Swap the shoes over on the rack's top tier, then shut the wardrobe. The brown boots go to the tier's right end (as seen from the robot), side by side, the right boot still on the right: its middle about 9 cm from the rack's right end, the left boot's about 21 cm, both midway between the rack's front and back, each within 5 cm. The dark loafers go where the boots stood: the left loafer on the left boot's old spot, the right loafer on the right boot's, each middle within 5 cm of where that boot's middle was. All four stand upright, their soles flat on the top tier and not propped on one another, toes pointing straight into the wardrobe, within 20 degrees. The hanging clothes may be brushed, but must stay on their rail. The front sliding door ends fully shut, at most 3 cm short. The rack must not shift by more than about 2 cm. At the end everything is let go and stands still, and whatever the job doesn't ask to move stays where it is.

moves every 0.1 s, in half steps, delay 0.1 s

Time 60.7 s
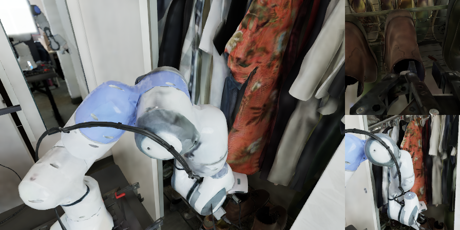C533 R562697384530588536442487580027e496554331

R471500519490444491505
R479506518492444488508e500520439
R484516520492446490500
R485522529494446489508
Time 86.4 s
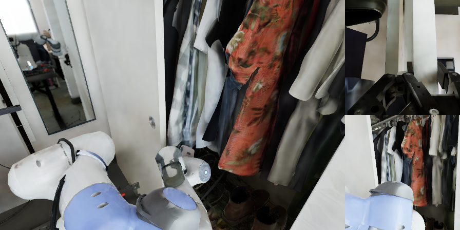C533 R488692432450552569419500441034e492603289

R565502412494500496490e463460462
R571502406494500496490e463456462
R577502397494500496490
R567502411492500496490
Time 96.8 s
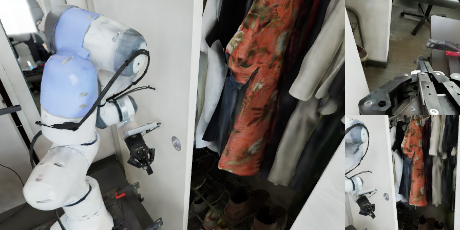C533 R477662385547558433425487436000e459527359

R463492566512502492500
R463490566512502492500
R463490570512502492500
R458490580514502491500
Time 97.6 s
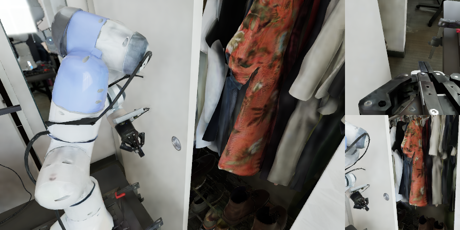C533 R467658406555561443428500431000e459529368

R465494565513502494500e495516540
R465494569512502492500e494516542
R466492573514502491500
R461490583515500488500
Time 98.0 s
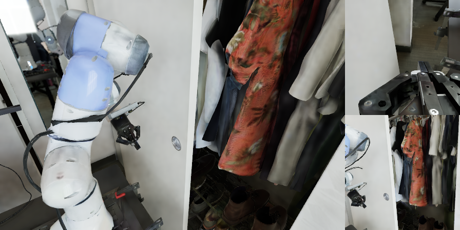C533 R461657417557563447429506430000e459532373

R469494568512500492500
R470494572511500490500
R470496578513500489500
R468496590515500488500
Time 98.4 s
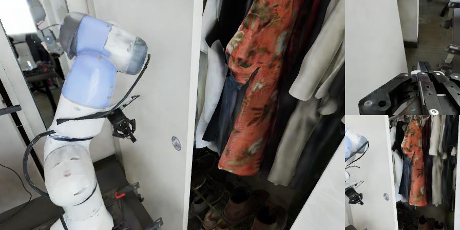C533 R456654427560563452431512429000e458534379

R472498573514500491500
R471498576514500491500
R471498580515498488500
R466494590515498488500
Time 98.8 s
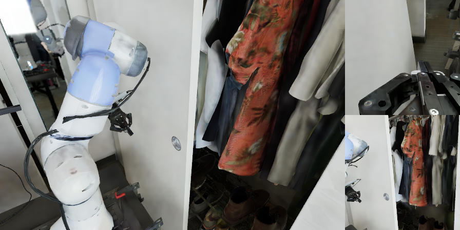C533 R451652437563564456432518428000e456537385

R471498574513500489500
R467498577514498491500e471526546
R467496581516498490500e467526545
R464492593519496487500
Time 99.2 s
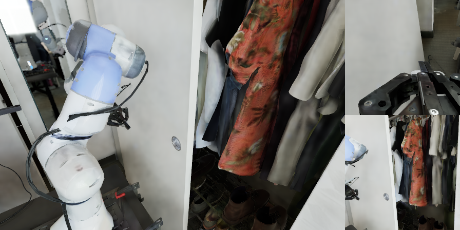C533 R446651448566564461435524428000e454541391

R471492576515498488500
R467492577518496490500
R464494580522496490500
R459492590526494489500
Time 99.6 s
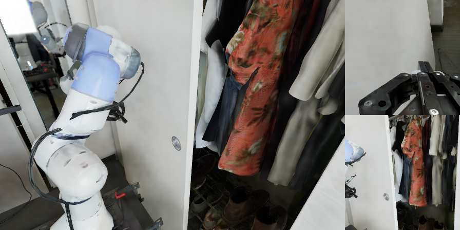C533 R440649458570564468439531427000e450543395

R468494573520496491500
R464492572522494490500
R461490577526492489500
R454486588530490490500
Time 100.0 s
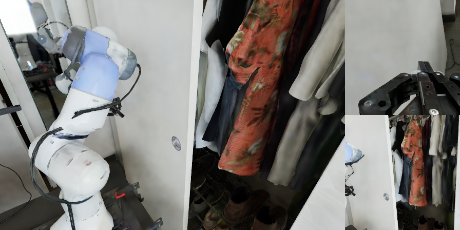C533 R435647468573565478443540428000e446545399

R461490571525492491500
R460490573526490491500
R457490578528488490500
R452488589533486491500
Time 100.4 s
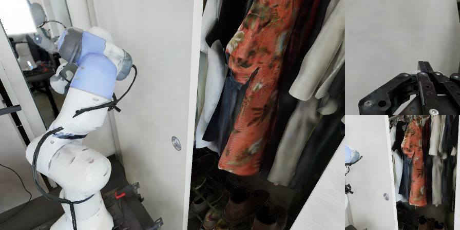C533 R429644478576564490449550430000e442547401

R460494573528490495500e458510514
R456494575528490495500e456510513
R453492584530488496500
R446488595534484495500
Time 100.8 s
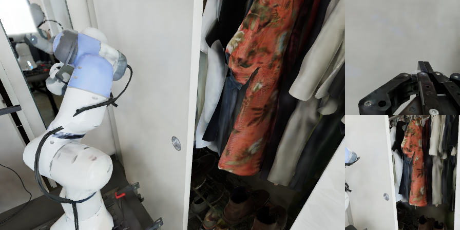C533 R423641487579561502456559433000e437548403

R455492579528488496500
R453494578528486496500
R451494585530486496500
R444492596535484496500
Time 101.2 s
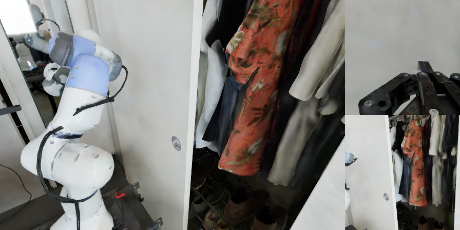C533 R416638497581557515463569438000e432550405

R453496578529486498500
R449496579529486498500
R449492583531484498500
R442490594533482497500
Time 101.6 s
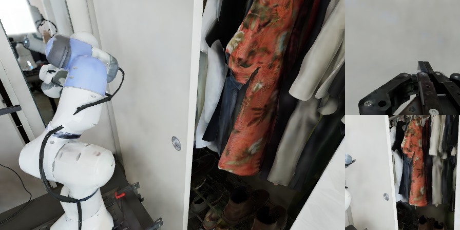C533 R410635507581552527469577445000e428553407

R451496578527486497500
R447496580527486497500
R445494585529484498500
R438490596533482497500e448536516
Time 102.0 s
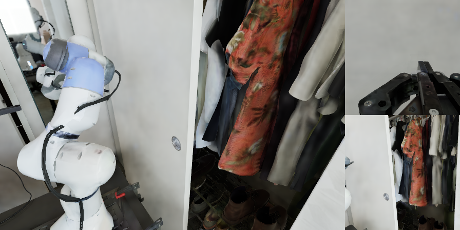C533 R404632517580546539475584452000e424556409

R449494579527486499500e453530512
R445492580528484496500
R440488584530482496500
R435486594533480497500
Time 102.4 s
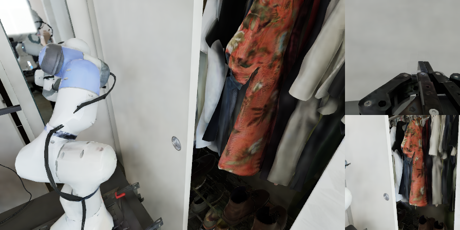C533 R398630527578538549481590462000e419560411

R447494578525484500500
R447494580527484499500
R445492587528482496500
R440490595530480496500
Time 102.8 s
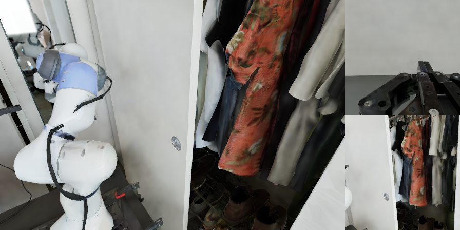C533 R391627537575529559486595472000e414565412

R447496603530480496500
R458502610531480498500
R484512605525484498500
R503520594519486500500
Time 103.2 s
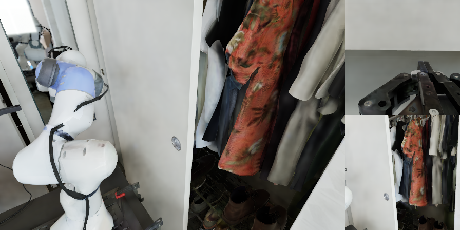C533 R387625549571518568491598484000e410573415

R509520575515490501500
R510518560511490500500
R506516547509492501500
R503514539507492502500
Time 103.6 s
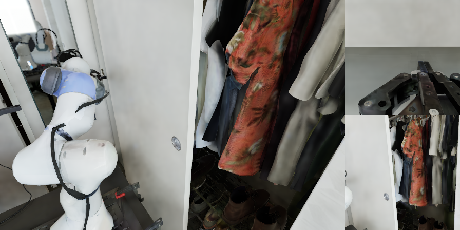C533 R391627558570514570492599488000e409581417

R499514534505492502500
R498512530504492501500
R495512529504490501500
R497512528504490501500
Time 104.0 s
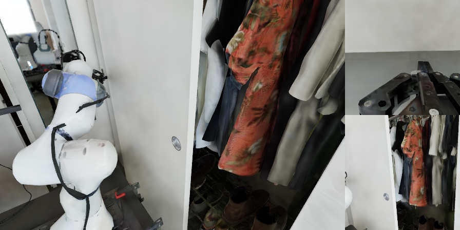C533 R394628561570514570491599490000e409584418

R497514528502490499500
R497512527503490501500
R493512523502490499500
R488508521502490499500
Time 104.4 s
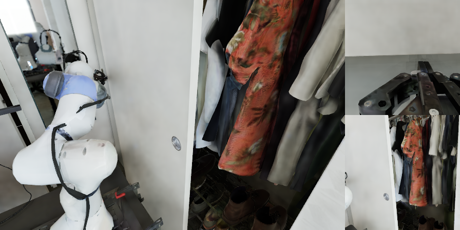C533 R396629562570513570491599490000e409585418

R486508520502490499500
R485508518502490499500
R484506516502490499500
R488506513502494499500
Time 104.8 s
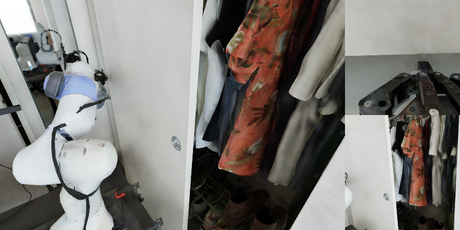C533 R396629564569513571491599490000e410586418

R490504508
R493502505
R494498502
R496498499
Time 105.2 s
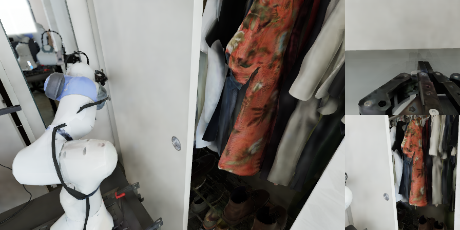C533 R395630565568513573492599490000e409587419

hold
hold
hold
hold
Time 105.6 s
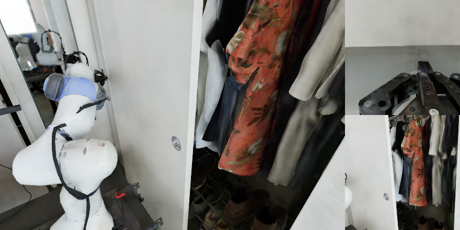C533 R394630565567512573492599491000e409587418

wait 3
R510500486
R519500474
R530500458
R541496441
R552490425
R559484414
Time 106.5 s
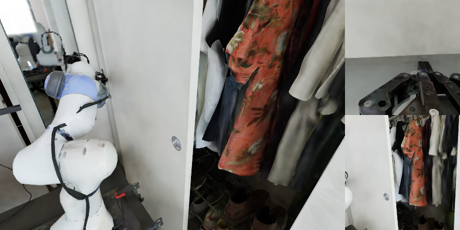C533 R397632562568513572491599491000e411583418

R567484401
R571484388
R569484394
R578484384498504494500
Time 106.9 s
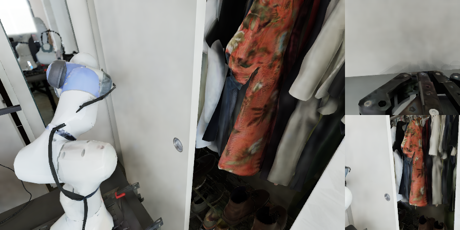C533 R402632556566513574490599491000e418572416

R582484376498506494500
R579484381499506496500
R584484376499506496500
R587484372499506496500
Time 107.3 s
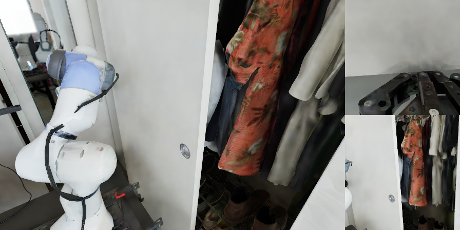C533 R408632547565513575490599491000e423562412

R584484376499506496500e526396429
R589482372499506496500e522398424
R589482367499506496500
R586482375497506497500
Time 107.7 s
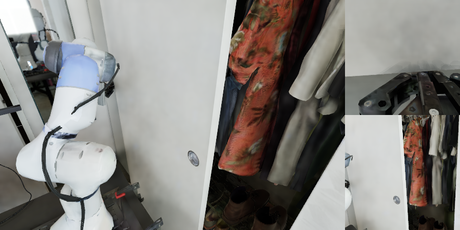C533 R416632536565513575490599492000e426553407

R587482372497506497500
R588482370497504499500
R583482378
R586482375
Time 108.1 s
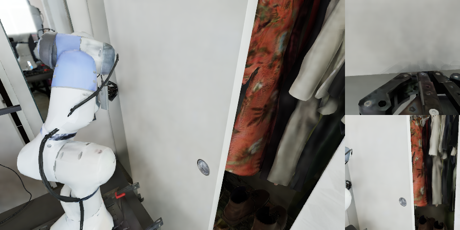C533 R424632525566513574490599491000e429545400

R587480372
R583480378
R584480376
R588480374
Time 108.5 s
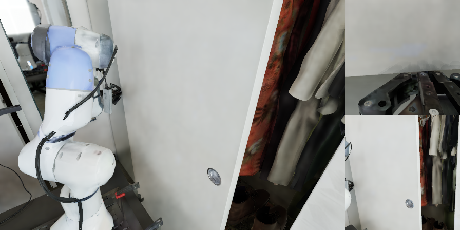C533 R432632515566514574490599491000e430538393

R583480380
R585480378
R586480375
R578480388
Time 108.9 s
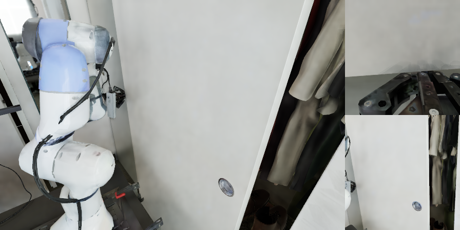C533 R439632504566514573489599491000e431532386

R581480385
R582480383
R581482385
R579482386
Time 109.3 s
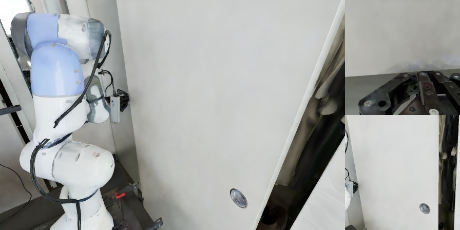C533 R446631494566514574489599491000e431528378

R578482390500504494500
R575482393500504494500
R561482413
R548482430
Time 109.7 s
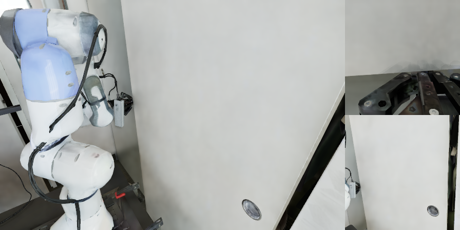C533 R453631485566514574490599491000e430525372

R535484448
R526486459
R492482471
R463476479
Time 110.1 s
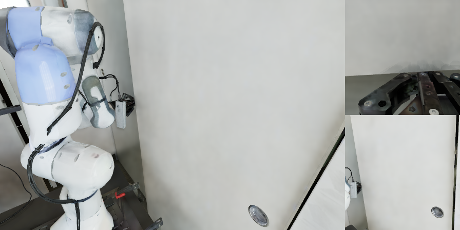C533 R456630481567512573491599492000e430524368

R437460477497500499514
R413450475497500499509
R405432471497500497528
R409418468496500495519
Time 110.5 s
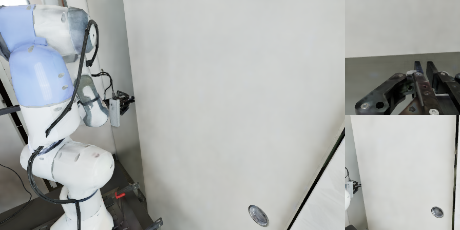C533 R448626480567513573489599493011e427522364

R424402471496500495540
R438388475496500495539
R461414480494500496530
R481446481494500496522
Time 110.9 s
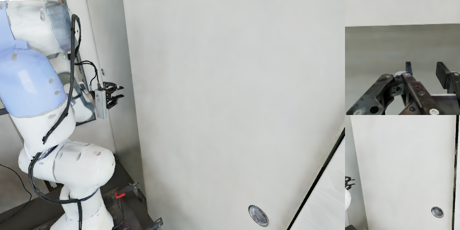C533 R436613478567512573490599493042e422520353

R493478481494500496513
R500500483494500496500
R500508483492500496500
R500508483492500496500
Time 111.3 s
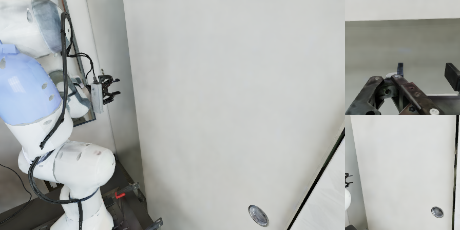C533 R434607478567512573490599493060e421520347

R501504485
R500498489
R499496492
R501496496
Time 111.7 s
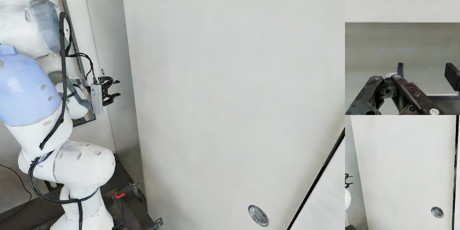C533 R435608476567513573491599490060e421520346

hold
hold
hold
hold
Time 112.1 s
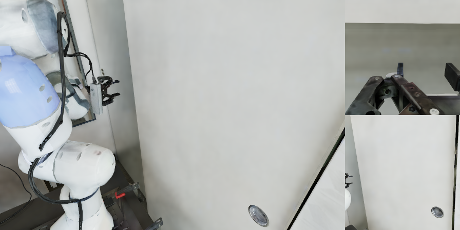C533 R434607476567513573492599490060e420520345

hold
hold
hold
hold
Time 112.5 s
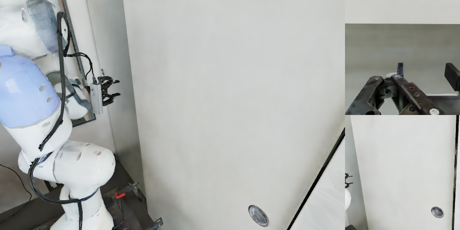C533 R435608476567513573492599490060e420520345

hold
hold
hold
hold
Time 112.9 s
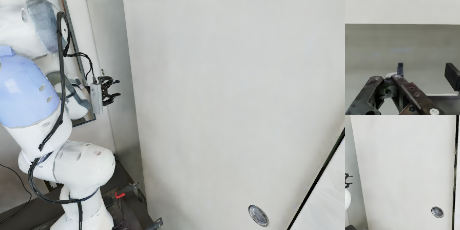C533 R435608476567513573492599490060e420520345

hold
hold
hold
hold
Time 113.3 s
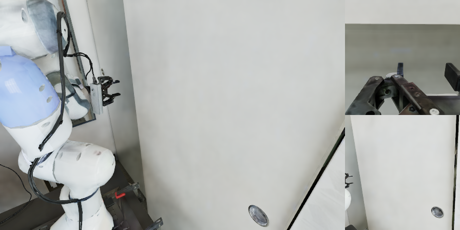C533 R435608476567513573492599490060e420520345

done
